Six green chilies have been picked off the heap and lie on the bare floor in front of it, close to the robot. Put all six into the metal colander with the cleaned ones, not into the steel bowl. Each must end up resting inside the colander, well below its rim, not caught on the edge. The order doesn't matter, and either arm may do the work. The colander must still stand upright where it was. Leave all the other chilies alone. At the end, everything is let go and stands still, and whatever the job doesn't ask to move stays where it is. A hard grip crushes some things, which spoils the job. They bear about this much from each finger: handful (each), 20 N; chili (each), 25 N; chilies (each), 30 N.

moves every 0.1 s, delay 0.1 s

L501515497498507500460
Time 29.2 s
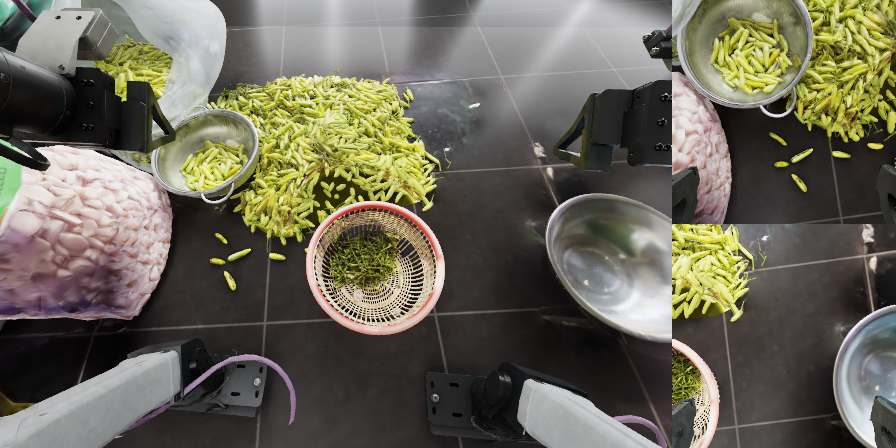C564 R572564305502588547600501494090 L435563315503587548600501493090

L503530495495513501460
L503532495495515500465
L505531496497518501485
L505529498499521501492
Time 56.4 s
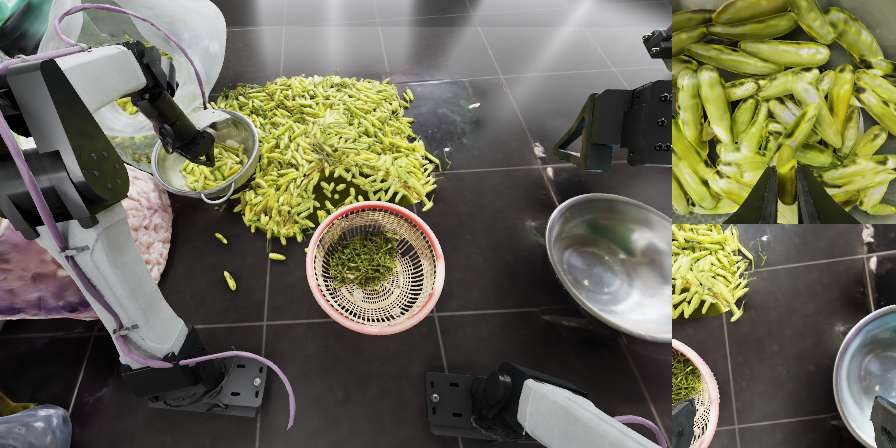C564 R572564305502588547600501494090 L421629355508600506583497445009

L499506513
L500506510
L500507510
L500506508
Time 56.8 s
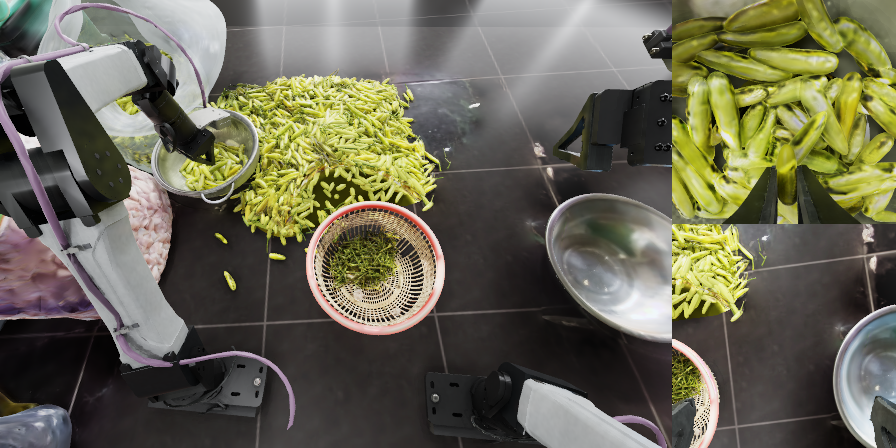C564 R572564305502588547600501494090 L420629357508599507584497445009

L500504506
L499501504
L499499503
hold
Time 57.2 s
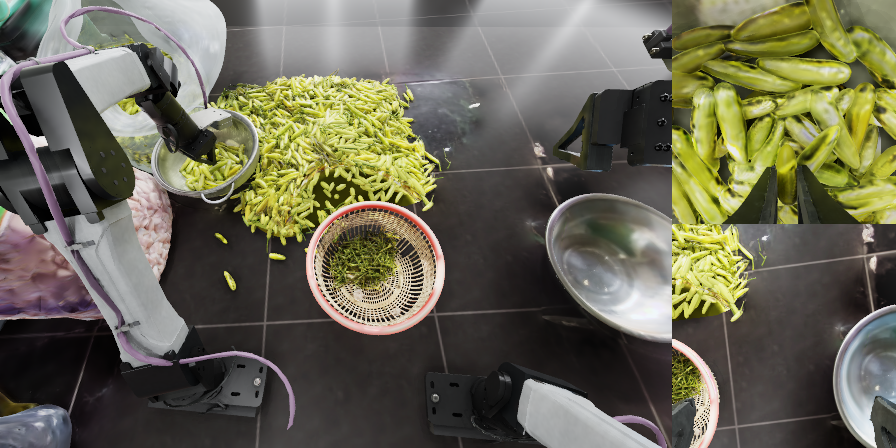C564 R572564305502588547600501494090 L420630358507599508584498446009

hold
hold
hold
L500500499500501501526
L500500499500501501526
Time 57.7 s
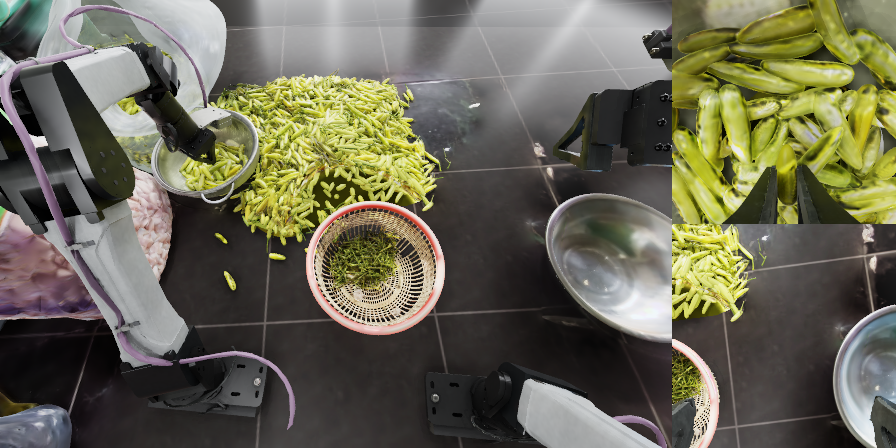C564 R572564305502588547600501494090 L420630358507599508584499446020

L500500499500501500515
hold
hold
hold
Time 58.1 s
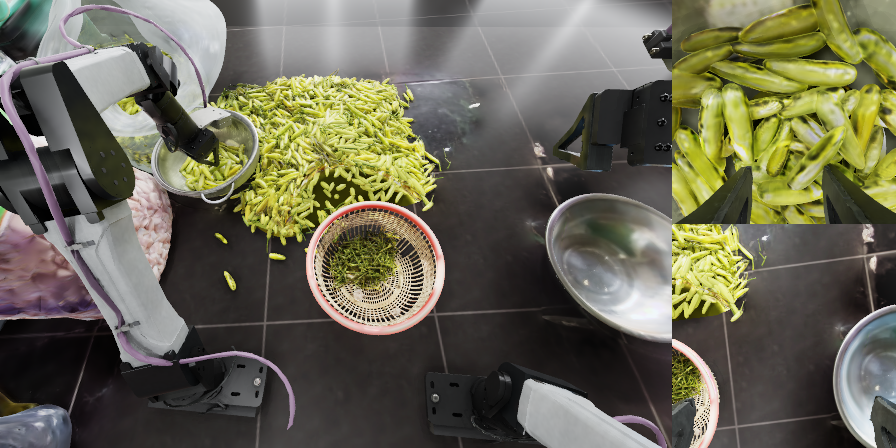C564 R572564305502588547600501494090 L420630358506599508584499446035

L502480489499493500500
L504459480498485500500
L506443468497478500500
L508430459498474501500
L512435449497472501500
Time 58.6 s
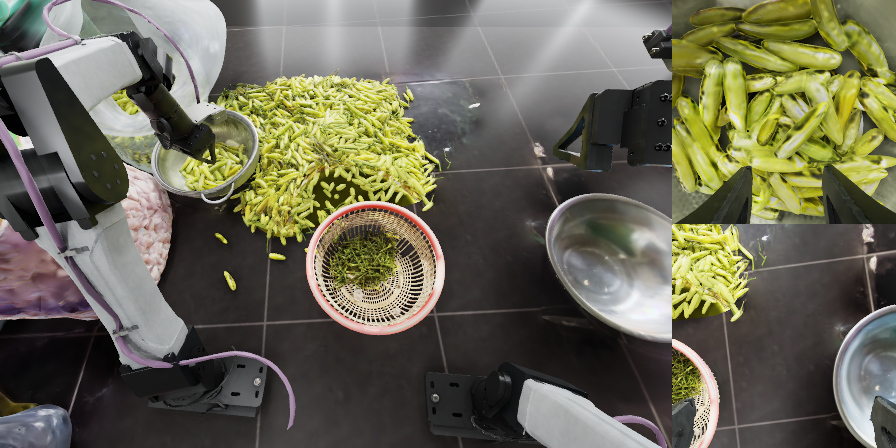C564 R572564305502588547600501494090 L421619354505600508591499459035

L514448441496471500500
L515469439494473500500
L513483442494474500500
L511489451495477501500
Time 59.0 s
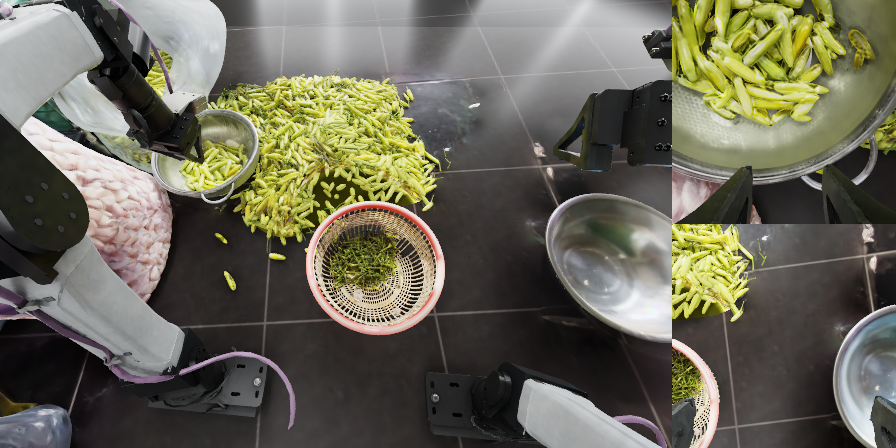C564 R572564305502588547600501494090 L425607337503600506598498482035

L511496455497478501500
L511499456498479501500
L511502457499479501500
L510506461500479502500
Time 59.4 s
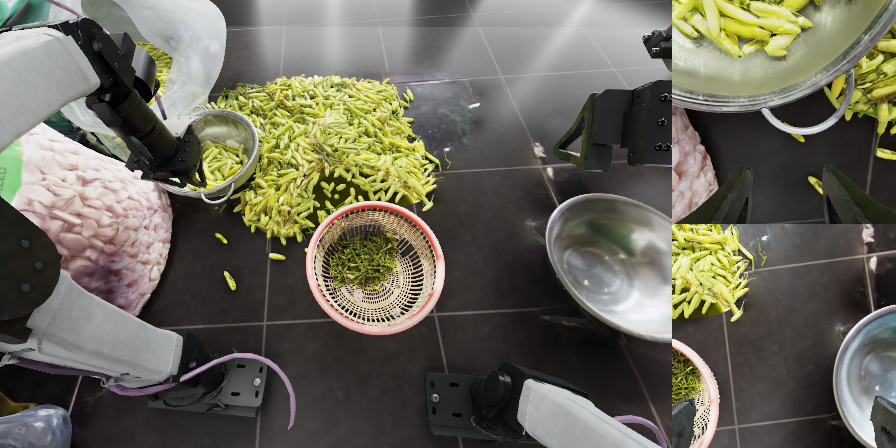C564 R572564305502588547600501494090 L429608322502600500600498501035

L509510464501479502500
L509514465501479502500
L508517467501479502500
L508519468502479502500
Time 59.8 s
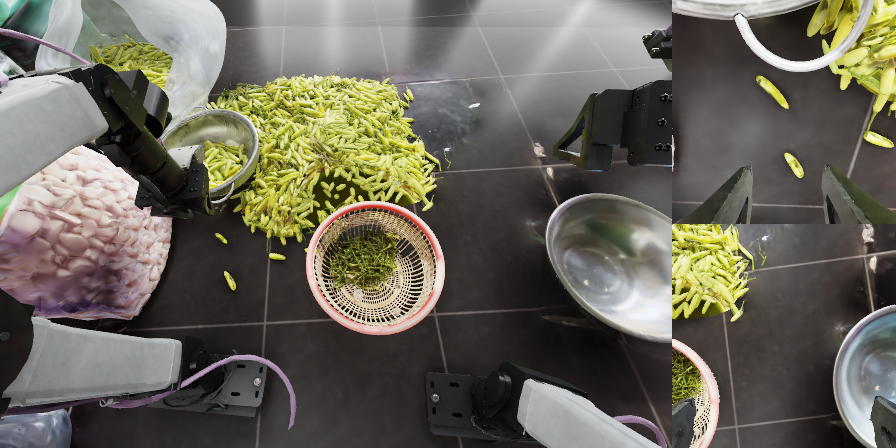C564 R572564305502588547600501494090 L433614309502600498598499519035

L508521469502479502500
L508524471502479502500
L507525473503479502500
L506526475503479503500
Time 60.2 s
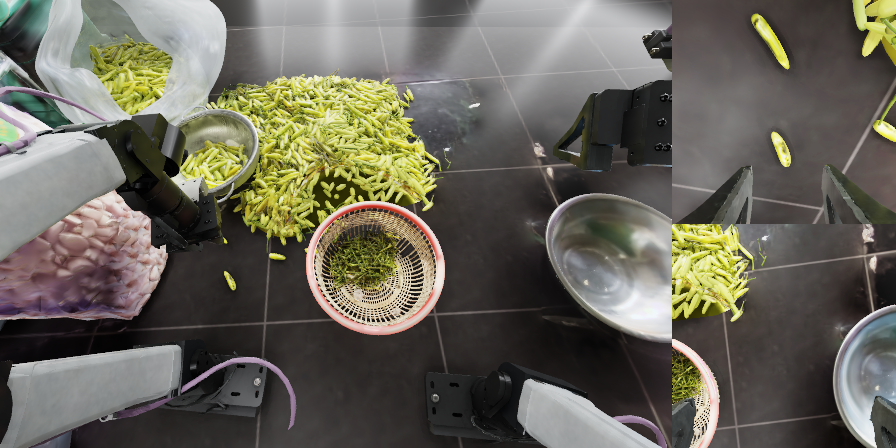C564 R572564305502588547600501494090 L437622298502600496593500536035

L505526477503480503500
L504523482503481502500
L503520486504483502500
L501512493504487502500
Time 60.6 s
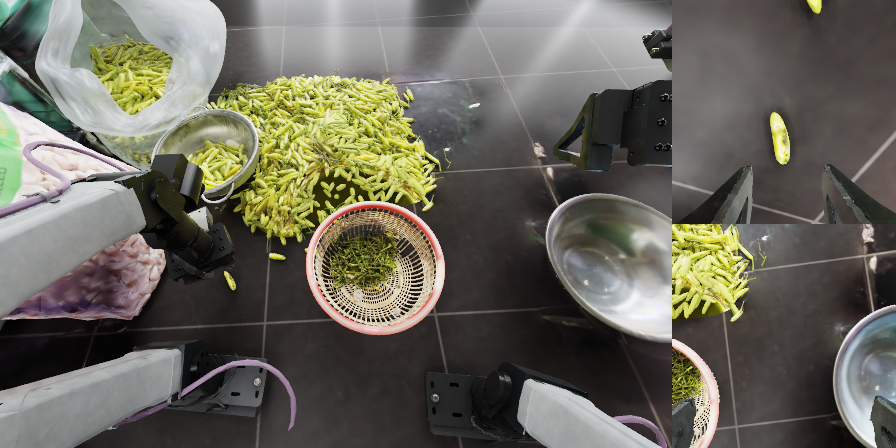C564 R572564305502588547600501494090 L439631289501600495586501550035

L500511497504491502500
L499511500503494502500
L498513498502495502500
L498513497501496502500
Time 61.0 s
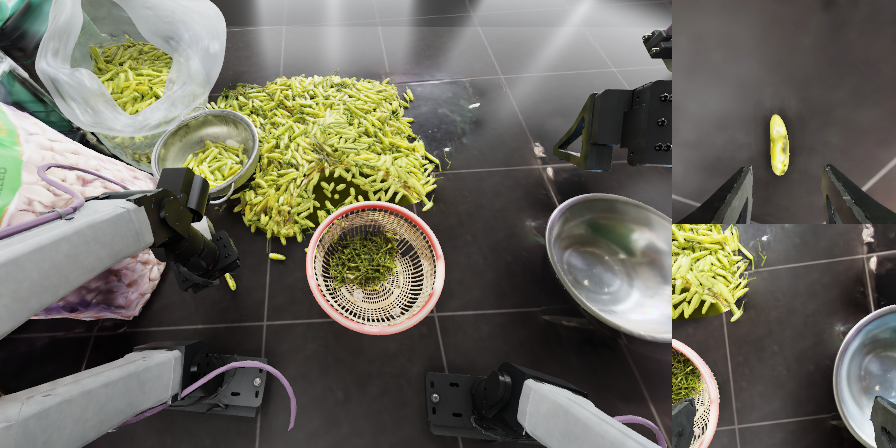C564 R572564305502588547600501494090 L440634289501600498583500556035

L498510497500497502500
L498509497
L497509498
L497511496
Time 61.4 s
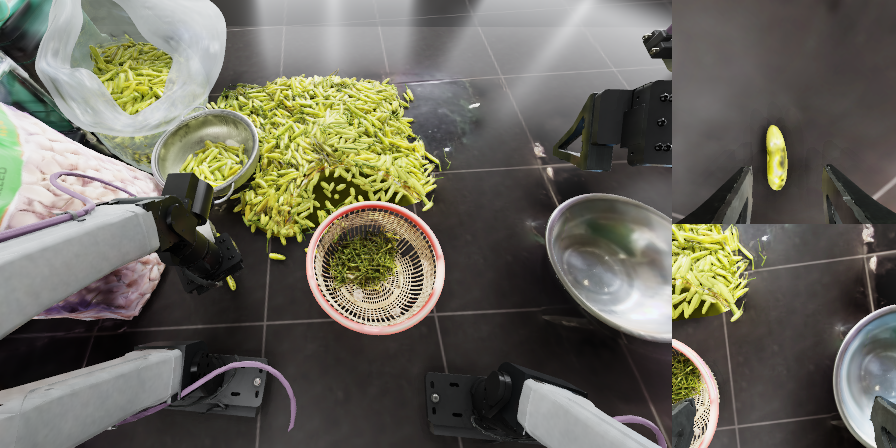C564 R572564305502588547600501494090 L440637289501600499582500557035

L497512495
L497509496
L497505496
L497503497
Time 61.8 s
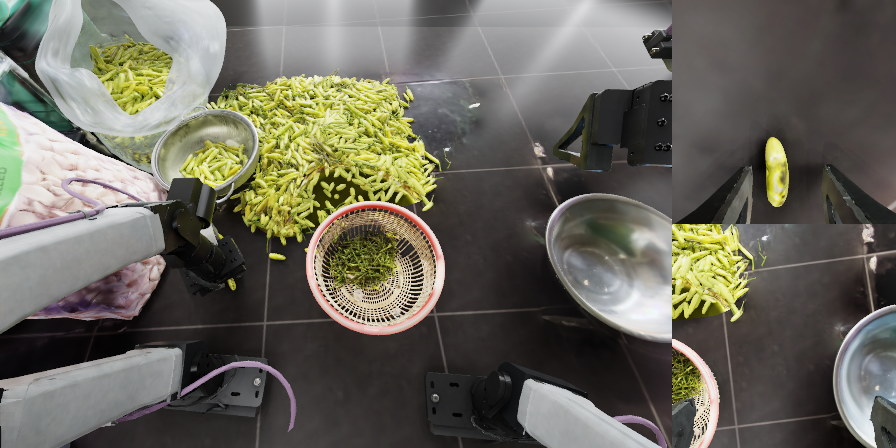C564 R572564305502588547600501494090 L440639289501600499582500557035

L497502496
L497502495
L497502494
L498502494
